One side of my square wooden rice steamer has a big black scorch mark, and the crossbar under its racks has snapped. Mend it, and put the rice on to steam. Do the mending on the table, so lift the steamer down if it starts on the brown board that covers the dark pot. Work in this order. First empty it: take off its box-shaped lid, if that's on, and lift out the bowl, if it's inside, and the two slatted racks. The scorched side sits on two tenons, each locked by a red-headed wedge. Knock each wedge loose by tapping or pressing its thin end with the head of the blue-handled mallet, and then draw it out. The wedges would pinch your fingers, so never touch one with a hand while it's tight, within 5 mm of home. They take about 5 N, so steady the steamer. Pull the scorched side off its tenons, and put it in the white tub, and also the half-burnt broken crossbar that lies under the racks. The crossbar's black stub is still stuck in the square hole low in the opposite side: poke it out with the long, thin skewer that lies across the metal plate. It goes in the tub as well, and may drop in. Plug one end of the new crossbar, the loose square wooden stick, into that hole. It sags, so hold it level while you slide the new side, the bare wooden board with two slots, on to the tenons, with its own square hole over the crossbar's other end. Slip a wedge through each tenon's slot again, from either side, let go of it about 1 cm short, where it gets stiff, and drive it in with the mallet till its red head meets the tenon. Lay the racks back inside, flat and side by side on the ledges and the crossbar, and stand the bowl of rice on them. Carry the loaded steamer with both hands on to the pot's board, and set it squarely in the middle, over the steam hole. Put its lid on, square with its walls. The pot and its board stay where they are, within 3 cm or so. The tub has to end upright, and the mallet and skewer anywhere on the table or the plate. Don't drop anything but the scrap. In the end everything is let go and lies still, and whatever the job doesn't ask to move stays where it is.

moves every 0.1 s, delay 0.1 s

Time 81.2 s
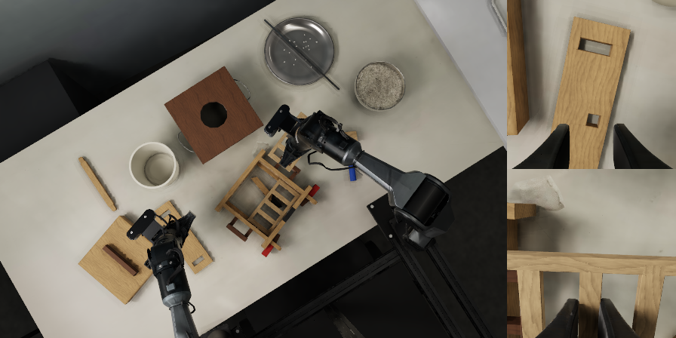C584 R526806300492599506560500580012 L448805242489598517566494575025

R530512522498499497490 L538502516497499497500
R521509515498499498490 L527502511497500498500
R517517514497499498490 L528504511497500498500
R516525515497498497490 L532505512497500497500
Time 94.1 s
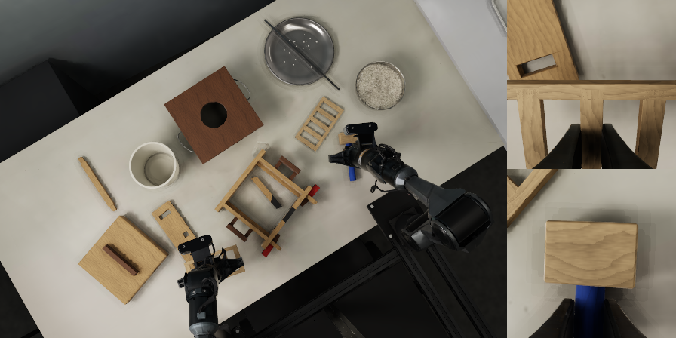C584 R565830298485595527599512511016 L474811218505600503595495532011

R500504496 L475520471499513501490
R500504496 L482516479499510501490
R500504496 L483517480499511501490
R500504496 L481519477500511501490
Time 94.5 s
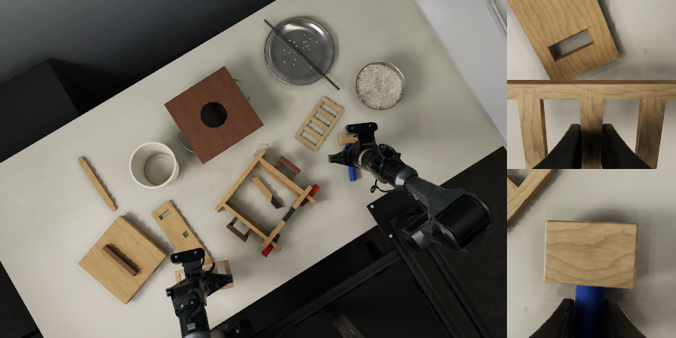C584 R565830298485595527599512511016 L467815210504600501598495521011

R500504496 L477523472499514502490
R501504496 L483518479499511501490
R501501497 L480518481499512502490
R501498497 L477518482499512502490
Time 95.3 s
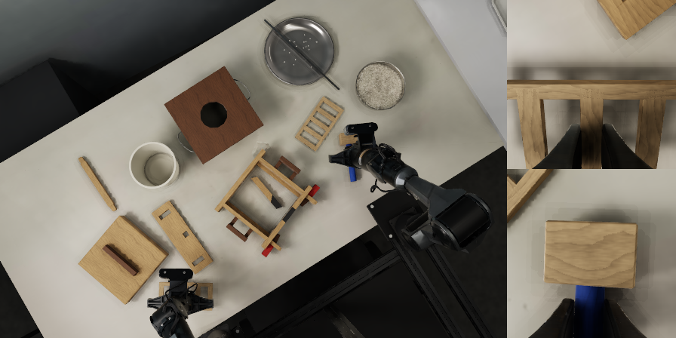C584 R565830297486596526599511511016 L453825198502600501600498497011

R499486500 L494515491498505500490
R498484501 L495515492498504500490
R497484503 L496514493498503500490
R497485503 L497513493498503499490
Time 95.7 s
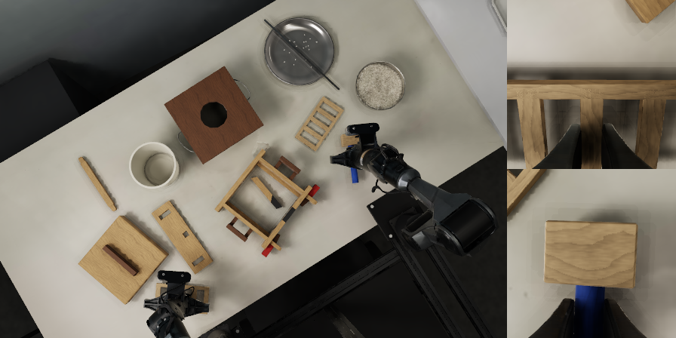C584 R566828296487596524599510511017 L451828196501600501600499493011

R497485503 L498513493498503499490
R497487503 L499511494498503499490
R497490503 L501511495
R497493503 L502511496
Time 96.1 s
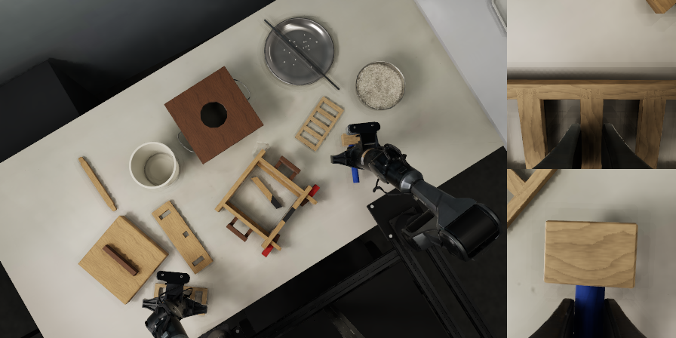C584 R566825296487596524599510511017 L449831195501600501600499490011

R497494503 L503509496
R497494503 L503507496
R497494503 L503506496
R497494503 L503506495
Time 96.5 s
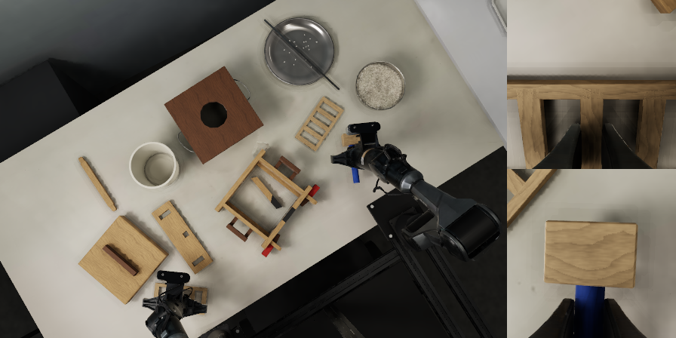C584 R566825296487596524599510511017 L449832195501600501599499490011

R497495503 L503505495
R498497502 L503505495
R499498501 L503505495
L503505496
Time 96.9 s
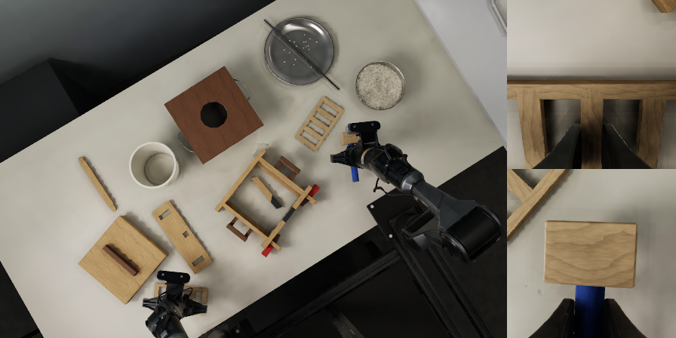C584 R565823297486596525599511511017 L449832195501600501599500490011

L503505496
L503505496
L503505496
L503505496
L503504496
L503504496
L502504497
L502504496
L502503497
L502503497
L503504497
L503504497
L502504497
L502504496
R489498491501495501490 L502503496499500499514
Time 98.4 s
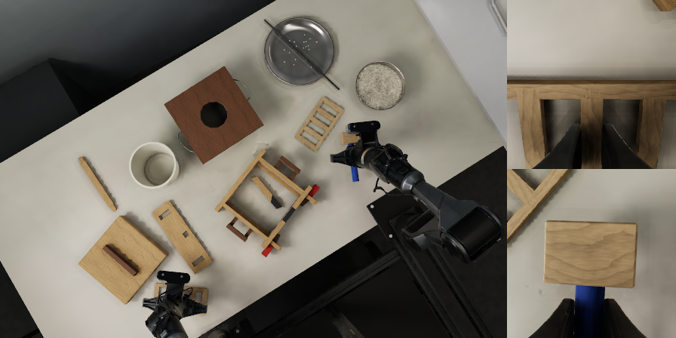C584 R565823297486596525599511511017 L449832195501600500599499490011

R477496481501490501490 L502503497499500499514
R469495474501487501490 L502504497499500499511
R500500500500500500490 L500500500
R500500500500500500490 L500500500500500500500
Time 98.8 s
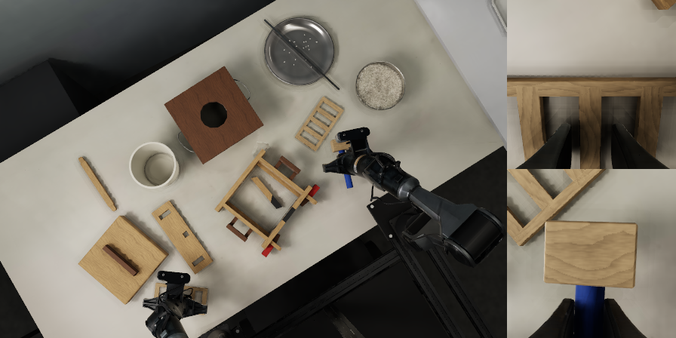C584 R559822292482595524597512521017 L449832195501600500599499489023

hold
R497501497
R491496487501495500490 L501502499
R483490476501490501490 L501503498
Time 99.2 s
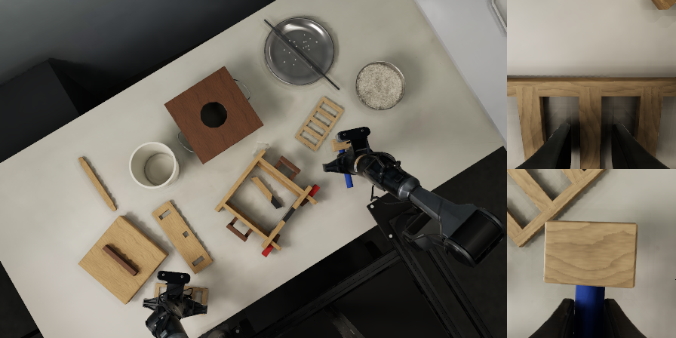C584 R558822292482595524597512522017 L449832195501600500599499489024

R479487468502487501490 L501503497499500499500
R479486466502486500490 L502504497
R483479459502483499490 L504486501
R486471452503480499490 L507468504501502499500
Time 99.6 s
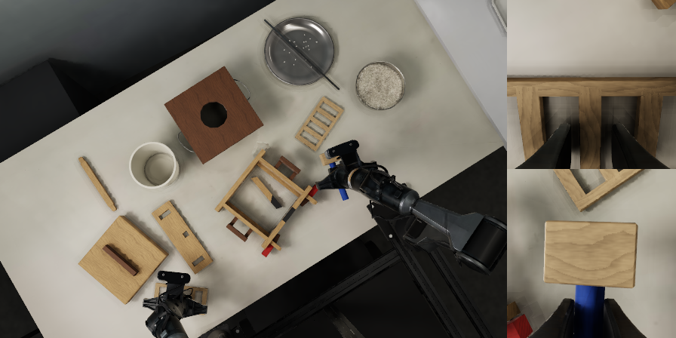C584 R551817281477595523592513537017 L449832195501600500599499489024

R488474452501481498490 L514466515504506497540
R490482456500483497490 L520473526507509496540
R490488460499485497490 L525481533509511496540
R494494475499491498490 L518487526507508497532
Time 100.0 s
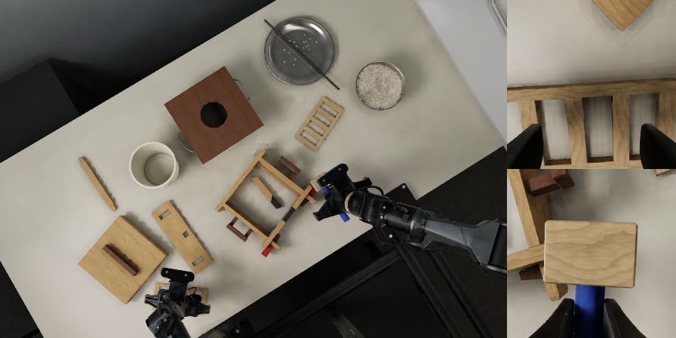C584 R546809265474595518581512557017 L453824199503600503598497482064

R491497475499491498490 L518487526507508497519
R488499470498490498490 L521486529509509497506
R485501462497488497490 L525484534510510496500
R489503471498492497490 L520487527508508496500
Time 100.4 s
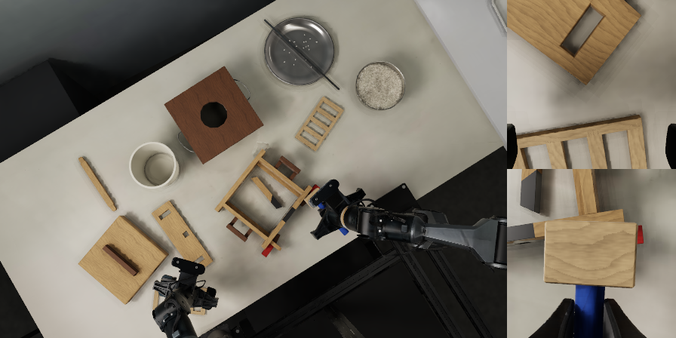C584 R543807255473595513572511568017 L459822207507599509596496472089

R488509473498493497490 L520486528509508497500
R484514471498492496490 L523485530509509496500
R480517467498490496490 L527483535510511496500
R483513475498492498490 L521486528508508496500
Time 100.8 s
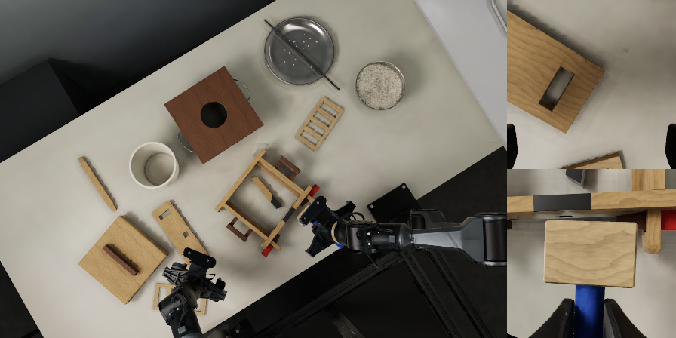C584 R539809245476597508565510576017 L466818215512598516592495461089

R489507486499497500490 L522487528508508496500
R494504495 L525485531509509496500
R496503498 L528484534511510496500
R497502500 L522486528509507497500
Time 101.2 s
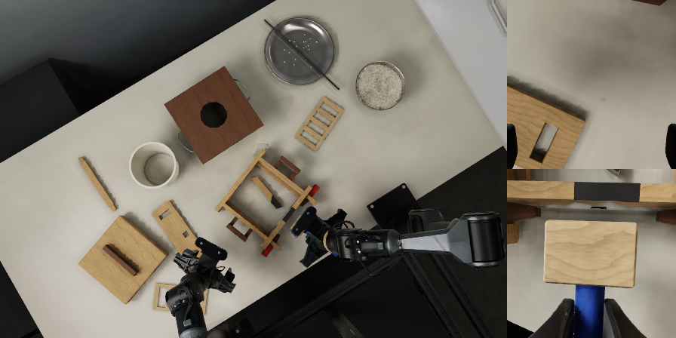C584 R536811240477597506561510579016 L473815223518596522587495451089

R497502500 L519487524508506498500
R497502500 L517488522507506498500
R497502500 L516488521506505498500
R497502500 L515489519506504497500
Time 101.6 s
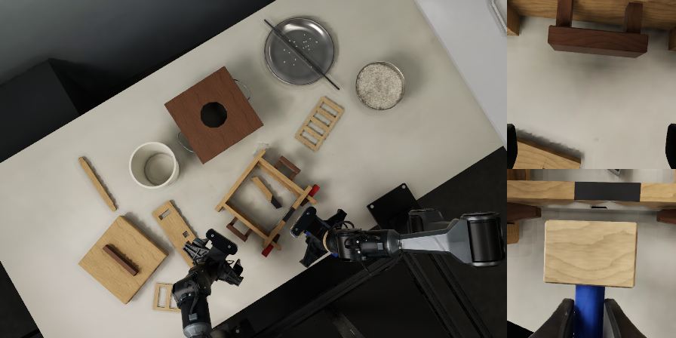C584 R536811240477597506561510579016 L479813229522594526583496445089

R497502500 L513490517505504498500
R498502500 L511491515505503498500
L510491513505503498500
L509491512505502498500
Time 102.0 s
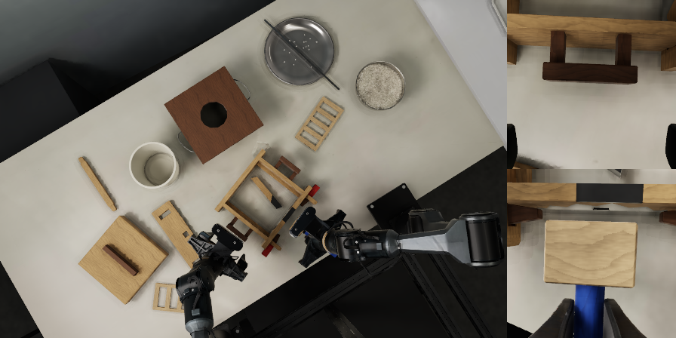C584 R535812240476597506562510578016 L482812233524593528581497441089

L509491513504502498500
L509491513504502498500
L507492511504502499500
L506493508503501499500
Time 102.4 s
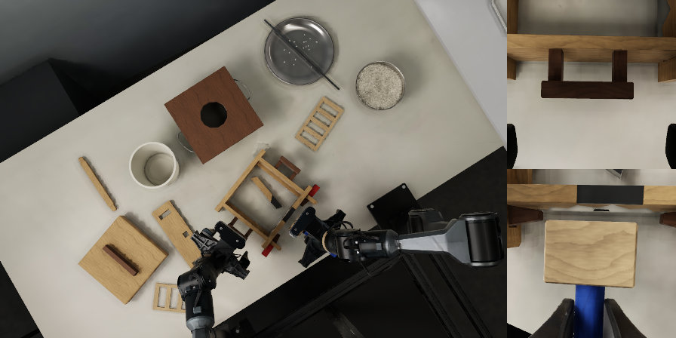C584 R535812240476597506562510578016 L484811235526592530579498439089

L504493507
L504493507
L503494506
L503494505
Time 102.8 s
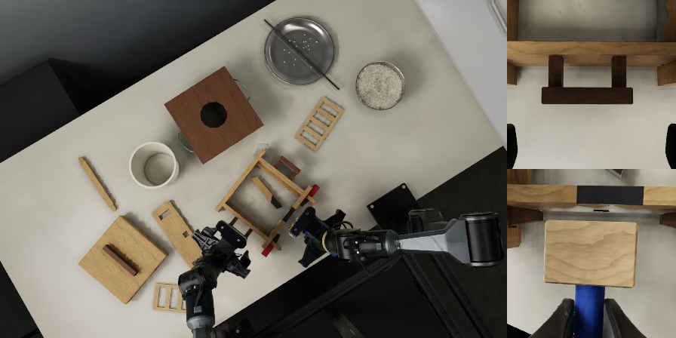C584 R535812240476597506561510578016 L484811236526592530579498438089

L503494505
L503494505
L503494505
L503495505
L503495504
L503497503
L502497502
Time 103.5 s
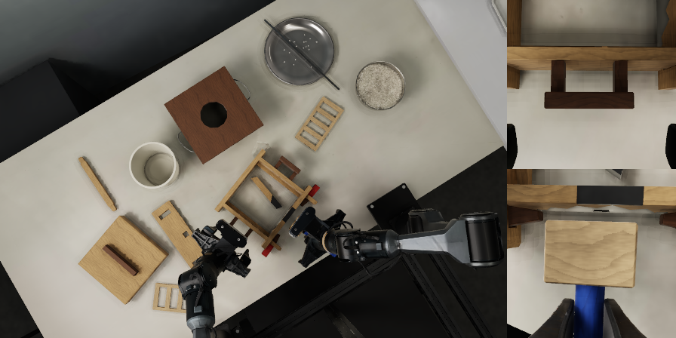C584 R535812240476597506561510578016 L484810236526591531579498438089

L502498502
L502498502
L502498502
L502498502
L502498502
L502498502
L501498502
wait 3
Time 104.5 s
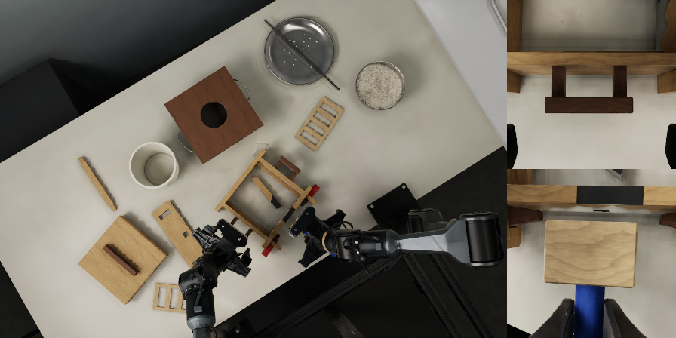C584 R535812240476597506561510578016 L485809237527591532579499438089

R500500500
R501499501
R501499502
R501499501
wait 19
L503510503
L505518506
L505522508
L505522506
L504519504
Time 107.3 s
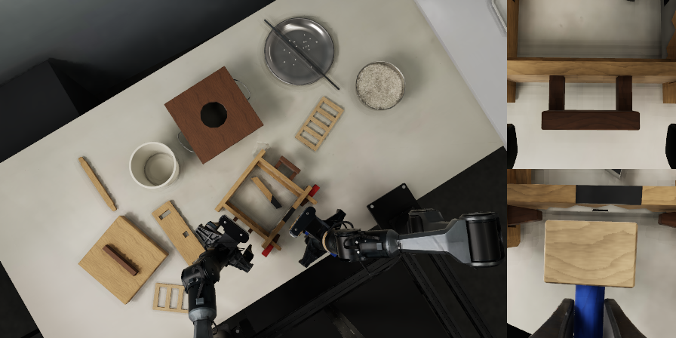C584 R535812240476597506561510578016 L486814239527591532579498439089

L502513501
L502511500
L502510500
L502512500
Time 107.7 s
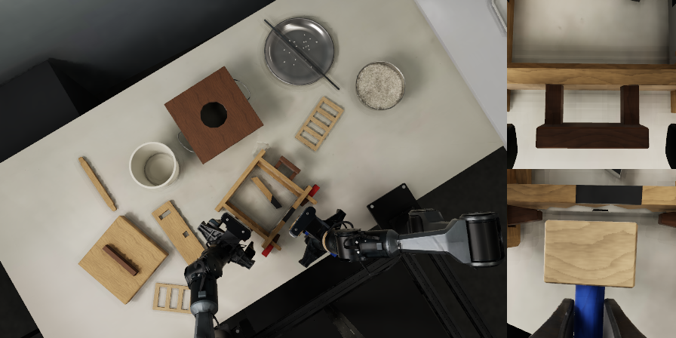C584 R535812240476597506561510578016 L487818241527591532579498439089

L501509499
L501508499
L501507499
L501507498500500501488
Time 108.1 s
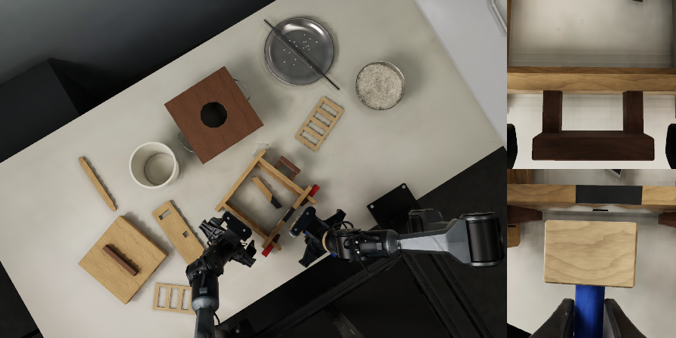C584 R535812240476597506561510578016 L488819242527591532579498439089

L500506497500500501488
L500505497500500501472
L500504497500500501477
L500504496500500501489
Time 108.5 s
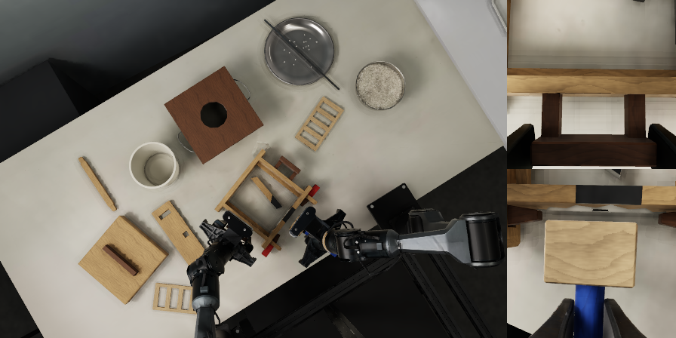C584 R535812240476597506561510578016 L488820242527591533579498439065

L500504496500500501492
L500504496500501501492
L500504497500500501492
L499502498
L499500499
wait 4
R500510502502495499490 L500501499
R500520503505490497490 L501501498
R499528504507487497490 L501501498
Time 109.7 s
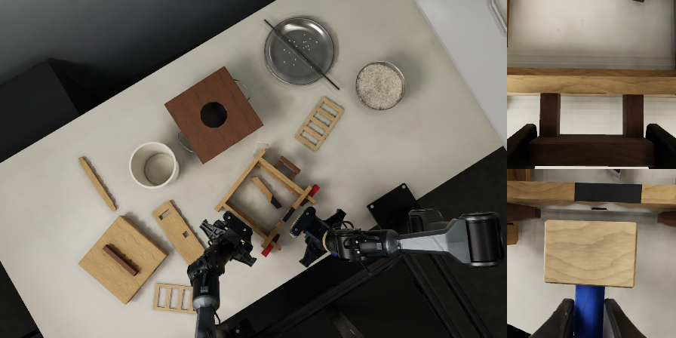C584 R536813241477597506560509580016 L488820242527591532579498439064

R498531504508485497490 L501501498
R498527506509483497490 L502501497
R499523509509482497490 L502501497
R502516513509481496490 L502501496
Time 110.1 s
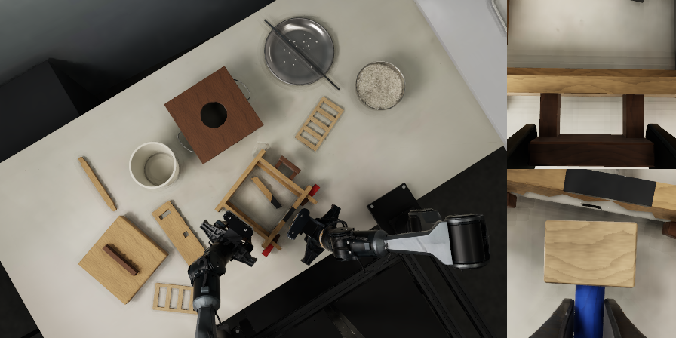C584 R536822243481597511548500588016 L488820242527591532579498439064

R505511516509480496490 L503501496
R506506518507486498490 L501501493
R506504518504492499490 L500501489
R505502517502497500490 L498501486
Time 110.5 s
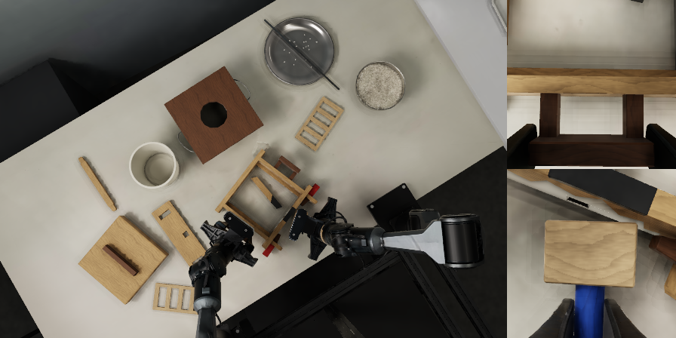C584 R539825248483597516532491594016 L489820241526591533580498440064

R503500517 L498501484
R504500517 L496501485500503500490
R506500518 L495501486500505501490
R504500513 L496501486500505501490
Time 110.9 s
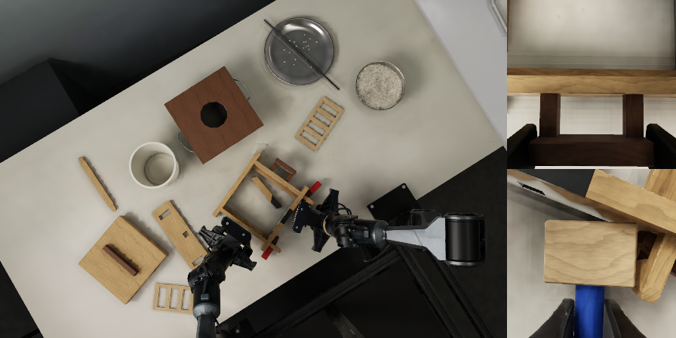C584 R540825253482597516529490595016 L487820239525590535582499443064

R504501509 L497501484500507501490
R506503507500502498490 L497501483500508502490
R508503507500503497490 L497502483499509502490
R509504508501504496490 L497502482499510502490
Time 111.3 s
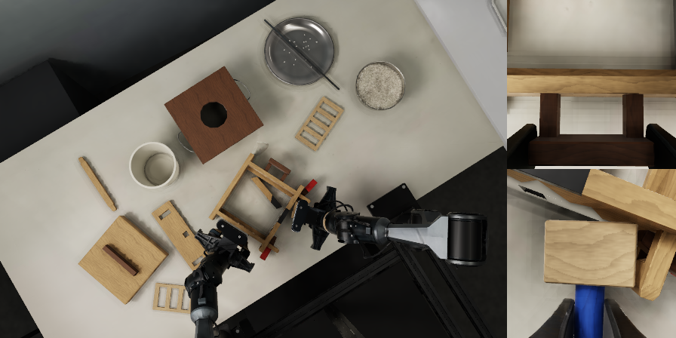C584 R538824254477596514526492596016 L485820238525590536584498446064

R511504508501505496490 L497502481499510502490
R512505509501505495490 L499502482499511503490
R515506509501505494490 L501503484499511503490
R516506509501505493490 L507503494499511502490
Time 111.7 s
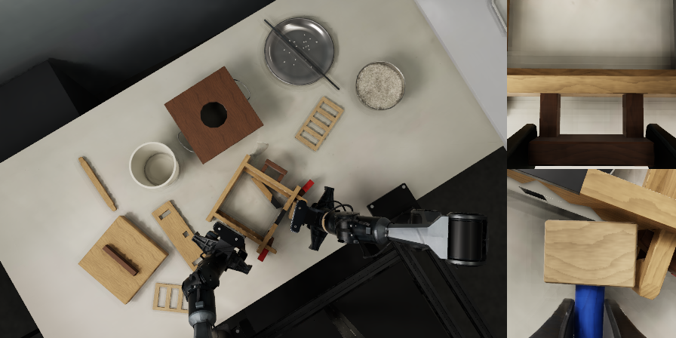C584 R536824253474596514525493597016 L484819237525590537585498448064

R517506509501505493490 L512503502499512502490
R512506502498512495490 L515503510499511502490
R505505495495518498490 L518502516499510503490
R497503487493522502490 L513501511500509503490
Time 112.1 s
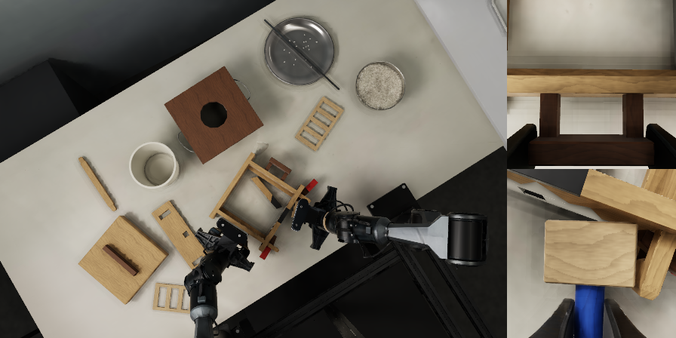C584 R539825254479597514531493595016 L486820239526590535583498444064

R490502481492522505490 L508500505500506501490
R484500478491522507490 L505500501500504500490
R481499477491522508490 L504500500500504500490
R480499476491522509490 L504500500500504500490
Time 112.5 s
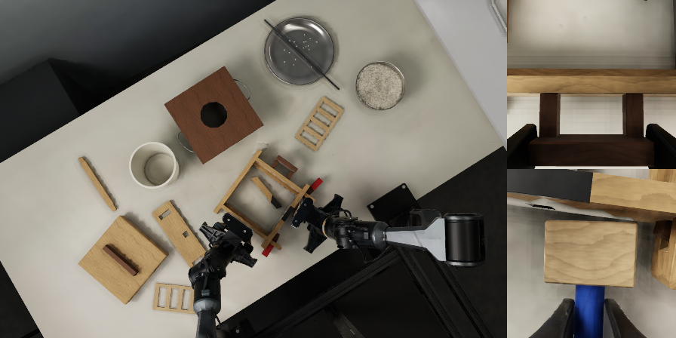C584 R538825249479597512554501584016 L488820241525591534581499442064

R480499476491522509490 L504500500500504500490
R480499477491521508490 L504500500500504500490
R479498477491520508490 L504500500500504500490
R480498477491520508490 L503500499
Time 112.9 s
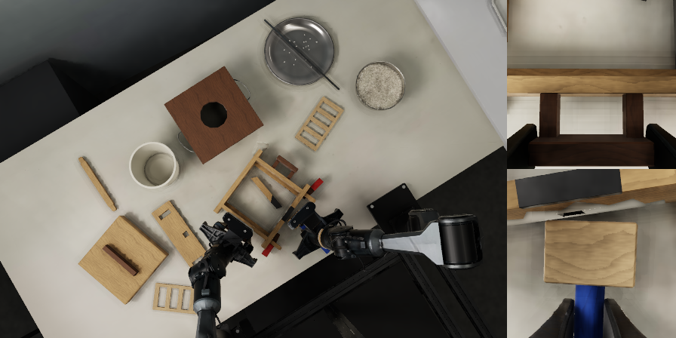C584 R534825243475596509573513567016 L488820242526591534580499440064

R480498476492520508490 L503501499
R478498477494514506490 L506501501
R476498478497507505490 L509501503
R475499478499501503490 L512500505
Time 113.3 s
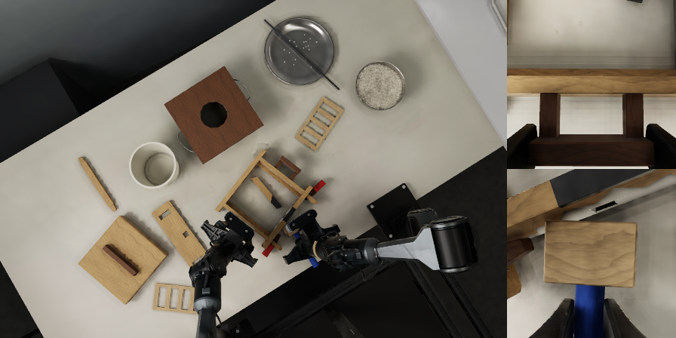C584 R529825236471595508584522549016 L489820242526591533579500439064

R473498479 L513500506
R476496484500498503490 L512500507
R478493488499497505490 L512500507
R479491491499496507490 L512500507
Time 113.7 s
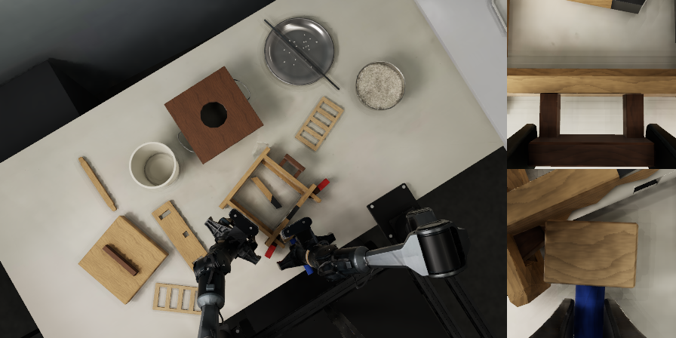C584 R527827232475596510587518546016 L491820244526591533578501438064

R479491492499496507490 L512500507
R478491491498496508490 L512500507
R477491491498496508490 L513500507499497498490
R477490490498495509490 L514500508499497497490
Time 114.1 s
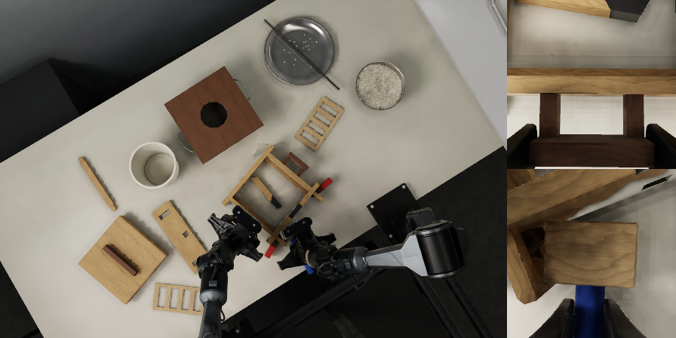C584 R528827233477597511587516546016 L492820246525591533577502436064

R476490489498495509490 L515501508499496497490
R475490488497495509490 L513501507499496497490
R474490488497495510490 L512501505499495497490
R485489497498490509490 L504501497499495496490
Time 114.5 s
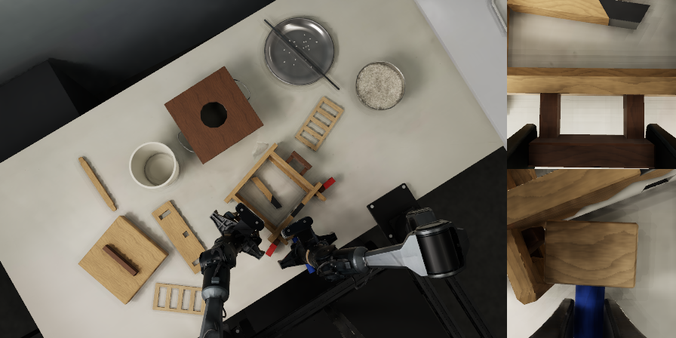C584 R528828233478597512588514545016 L493820247525591532576502435064

R496489506499486508490 L496501490499495496490
R497489507499486507490 L496501490499495497490
R505486513501487505490 L489501484499497498490
R515485519502487501490 L482500480
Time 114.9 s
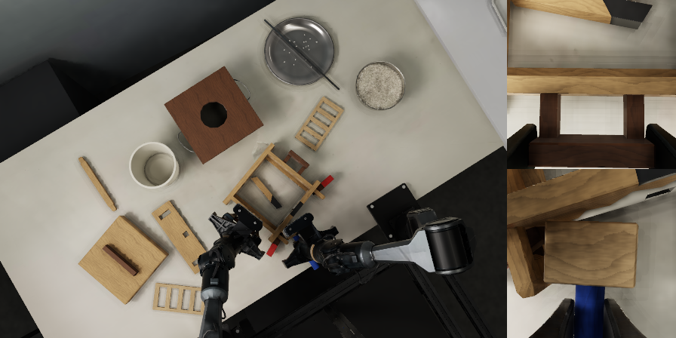C584 R530826235474596508581518555016 L493820246526591533578501437064

R512488515502490500490 L485500482
R509480509502490498490 L491500488
R506472503503490497490 L495500493
R504466502503489497490 L496500495500497499490
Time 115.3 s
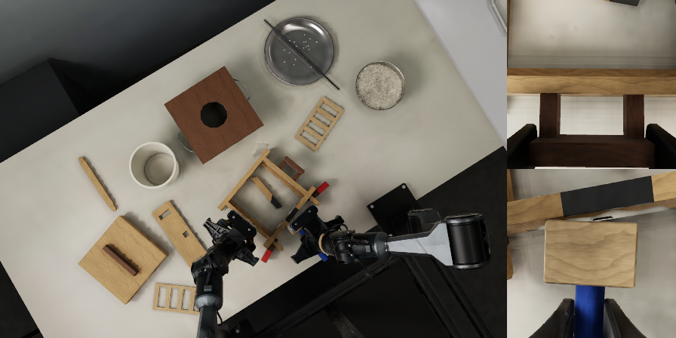C584 R533820240473596506574517565016 L490820243526591532577500437064

R500475501502492499490 L497500495
R499478500501494499490 L497500495
R499480500501494499490 L497500496499497499490
R499480500501495499490 L496500496499497499490
